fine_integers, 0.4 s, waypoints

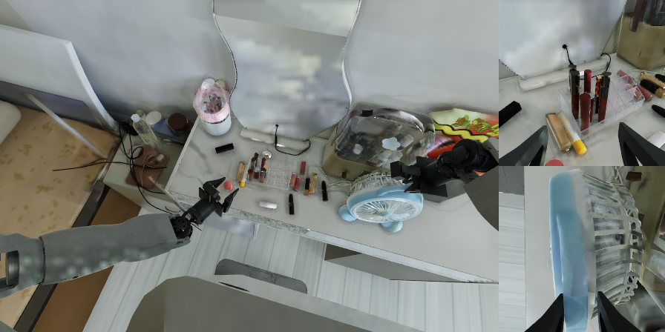R 487 -309 259, 0 9 -100, 99 13 1, 27. L 389 207 147, 87 -44 -21, -45 -89 0, 59. Base. Head 15 66. Camera 142 72 931, 39 10 -92, 26 -96 0
48674,-30945,25924,-20339,-23090,-1043,2665,38856,20679,14672,21825,-5193,17633,5899,0,0,0,2659,11525

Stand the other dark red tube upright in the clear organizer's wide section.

48621,-31070,25731,-20356,-23082,-972,4386,38864,20682,14677,21823,-5193,17636,6036,-18,10,1,2663,11534
